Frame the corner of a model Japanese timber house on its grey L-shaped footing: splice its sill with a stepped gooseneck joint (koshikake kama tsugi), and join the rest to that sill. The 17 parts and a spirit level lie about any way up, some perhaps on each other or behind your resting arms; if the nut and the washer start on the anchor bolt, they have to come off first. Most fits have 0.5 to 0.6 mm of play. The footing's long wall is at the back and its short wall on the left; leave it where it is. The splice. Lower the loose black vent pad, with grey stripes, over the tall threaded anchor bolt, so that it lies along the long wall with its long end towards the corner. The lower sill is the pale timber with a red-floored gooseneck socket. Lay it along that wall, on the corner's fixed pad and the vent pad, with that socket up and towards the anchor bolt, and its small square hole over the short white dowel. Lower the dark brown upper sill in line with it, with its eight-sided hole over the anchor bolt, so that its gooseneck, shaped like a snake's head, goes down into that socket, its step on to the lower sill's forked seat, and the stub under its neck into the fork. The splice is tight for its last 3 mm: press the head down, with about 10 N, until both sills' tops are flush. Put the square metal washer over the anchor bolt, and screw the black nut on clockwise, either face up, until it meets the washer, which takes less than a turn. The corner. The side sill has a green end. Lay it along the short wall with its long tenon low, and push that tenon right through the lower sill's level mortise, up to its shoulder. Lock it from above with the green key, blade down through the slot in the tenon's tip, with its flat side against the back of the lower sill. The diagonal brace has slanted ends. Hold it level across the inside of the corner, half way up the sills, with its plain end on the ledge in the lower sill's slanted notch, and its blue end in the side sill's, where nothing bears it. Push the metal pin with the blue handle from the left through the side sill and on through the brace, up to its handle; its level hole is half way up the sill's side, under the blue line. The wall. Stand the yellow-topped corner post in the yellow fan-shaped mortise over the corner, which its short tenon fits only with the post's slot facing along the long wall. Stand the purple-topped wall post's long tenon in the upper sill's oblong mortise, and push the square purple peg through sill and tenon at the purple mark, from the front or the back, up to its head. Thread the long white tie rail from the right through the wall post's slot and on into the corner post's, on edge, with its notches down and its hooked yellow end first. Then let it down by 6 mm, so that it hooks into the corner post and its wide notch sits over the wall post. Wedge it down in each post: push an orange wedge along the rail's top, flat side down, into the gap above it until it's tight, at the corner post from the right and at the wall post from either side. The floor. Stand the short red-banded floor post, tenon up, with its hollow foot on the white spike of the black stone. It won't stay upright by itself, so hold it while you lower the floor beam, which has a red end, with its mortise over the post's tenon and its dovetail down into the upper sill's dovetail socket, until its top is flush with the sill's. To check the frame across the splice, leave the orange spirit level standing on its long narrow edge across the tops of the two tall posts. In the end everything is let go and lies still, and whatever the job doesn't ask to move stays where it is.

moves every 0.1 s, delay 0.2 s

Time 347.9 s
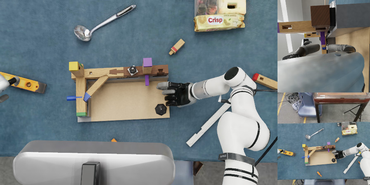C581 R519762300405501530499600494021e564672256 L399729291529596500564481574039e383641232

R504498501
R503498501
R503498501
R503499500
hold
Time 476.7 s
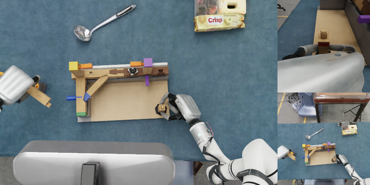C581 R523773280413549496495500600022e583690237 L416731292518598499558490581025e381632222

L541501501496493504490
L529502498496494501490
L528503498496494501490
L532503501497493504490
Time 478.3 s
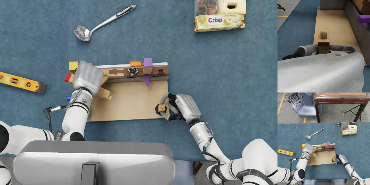C581 R523773280413549496495500600022e583690237 L463735295491599488531514594025e434629254

L527488500500494500490
L510473496501492495490
L498455494502488491490
L500441495504487488490
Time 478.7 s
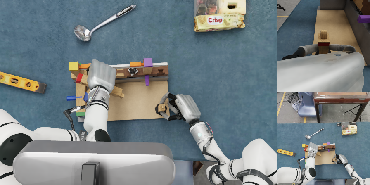C581 R523773280413549496495500600022e583690237 L471729294493599486519516597025e442623251

L500442492503488488490
L503447488499493486490
L507451486496498484490e453475469
L510457483493500482490e450482468
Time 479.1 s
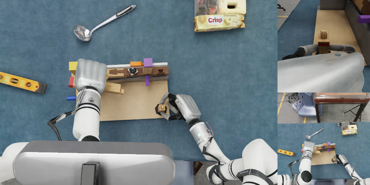C581 R523773280413549496495500600022e583690237 L471709291509599489507510599025e434612242

L511459483491501481490
L510470487489501482490
L509480493489499482490
L506492496487498484490
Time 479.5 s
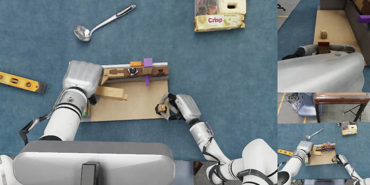C581 R523773280413549496495500600022e583690237 L474693285531593478511519597025e417605230

L505497499486498485490
L506499500485498484490
L506499500485498484490
L506500499485498484490
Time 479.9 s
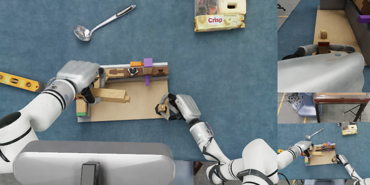C581 R523773280413549496495500600022e583690237 L476690283549579462516534593025e408607227

L506500499485498485490
L506501499484498485490
L506501498484498485490
L505501498484498485490
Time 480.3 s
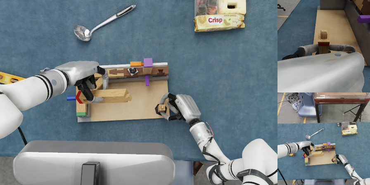C581 R523773280413549496495500600022e583690237 L478691282565555447525550583025e401616232

L505501498485499486490
L505501499485499486490
L505501498485499485490
L505501498484499486490
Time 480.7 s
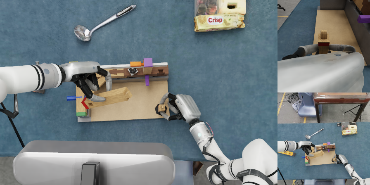C581 R523773280413549496495500600022e583690237 L479691281573532440534559573025e396626238

L506501498484499486490
L512502497483501489490
L516504497482503492490
L524506495482504496490
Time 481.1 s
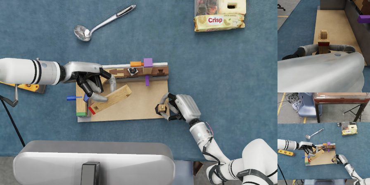C581 R523773280413549496495500600022e583690237 L482692281577504437546566560025e395639244

L528509494482505498490
L532511492486504503490
L534513491489502507490
L532512491492502508490
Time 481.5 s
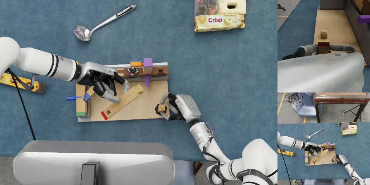C581 R523773280413549496495500600022e583690237 L493696279574483435551577538025e408649254

L531514492493502509490
L532514492493501510490
L533514491493501510490e541508507
L521510493496501506490e528508504
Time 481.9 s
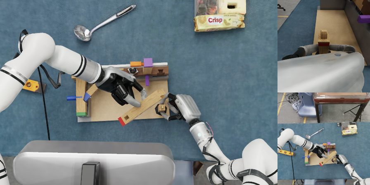C581 R523773280413549496495500600022e583690237 L504700276575485436542586529025e420650259

L520514496495498505490
L524520501493494508490
L518516498495497506490
L507517504496491503490
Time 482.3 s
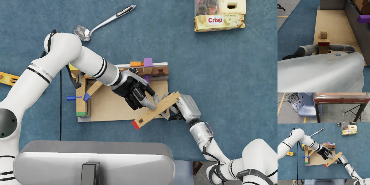C581 R523773280413549496495500600022e583690237 L516707275579487440531593521025e431653261

L502524511495484503490
L499529513495482504490
L500528514495482503490
L500528514495482503490
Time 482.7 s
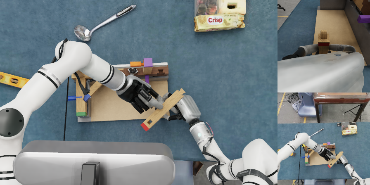C581 R523773280413549496495500600022e583690237 L518716278589487457522596518025e431656261

L501529514494481503490
L501528513495482503490
L500529514495482503490
L500517507497490502490e495509499
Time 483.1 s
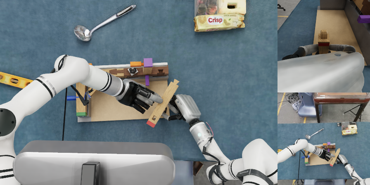C581 R523773280413549496495500600022e583690237 L518727284598489484513598514025e426659260

L501515505497491501490e496509499
L502516508497489501490
L501518506497489502490
L500510504498494501490
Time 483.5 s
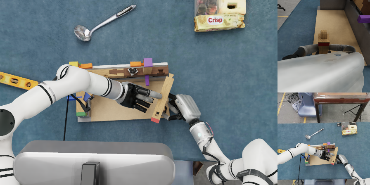C581 R523773280413549496495500600022e583690237 L519735287600491501509599511025e424661260

L501508503499496501490
L501509505498494501490
L501509503499494501490
L502507502499496501490
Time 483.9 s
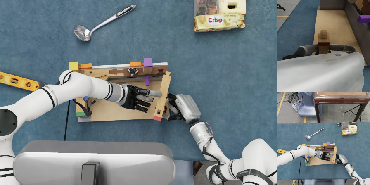C581 R523773280413549496495500600022e583690237 L518739289599493510506599509025e425662260

L502506502499496501490
L501506504499495500490
L501507502499496500490
L501505502499497500490
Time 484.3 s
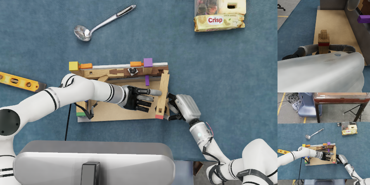C581 R523773280413549496495500600022e583690237 L519742290598495518504600507025e426662260

L501502501
L501500501
hold
hold
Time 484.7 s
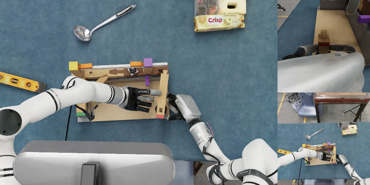C581 R523773280413549496495500600022e583690237 L519743291598495520504600506025e427663260

L501507504498495501490
L501512506497491502490
L502513505498492502490
L502510503498494501490
L501508502498495500490
L500507503499496500490
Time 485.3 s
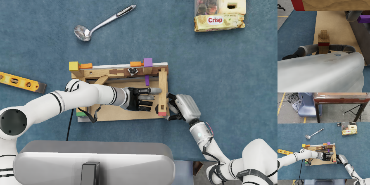C581 R523773280413549496495500600022e583690237 L519748293595498531501600503025e429663260

L501507503499496501490
L501506502499496501490
L501504502
L501504501499498500490
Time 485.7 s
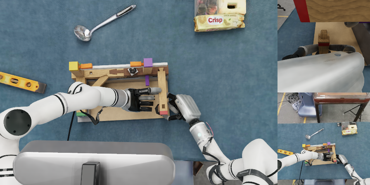C581 R523773280413549496495500600022e583690237 L519751294593499537500600501025e430664260

L500503501
L500502501500498501490
hold
hold
